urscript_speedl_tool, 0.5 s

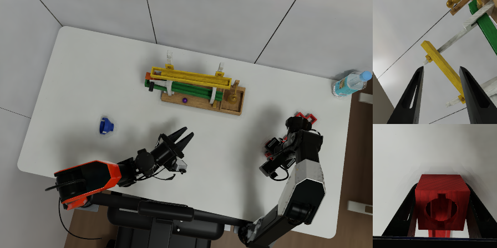R 328 1029 63, -12 99 -12, -67 1 74, 46. L 7 898 134, 76 4 65, -46 73 49, 44. Camera 1047, 1 98 18, 100 -1 0

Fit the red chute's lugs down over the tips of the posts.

speedl(in_tool([0.033, 0.030, -0.110, -0.11, 0.04, 0.13]), a=5) # right
rq_move(254) # right
speedl(in_tool([-0.003, -0.003, 0.040, 0.00, 0.00, 0.00]), a=5) # left
rq_move(134) # left
